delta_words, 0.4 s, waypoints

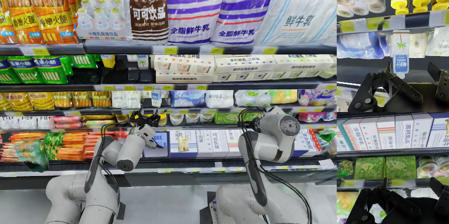R 428 857 457, 4 88 48, -100 2 4, 87. L -85 837 531, 21 26 94, -97 -1 22, 78. Camera 1462, 1 85 52, 100 -2 0

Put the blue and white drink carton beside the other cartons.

L right 32 down 9 away 96 cw 1
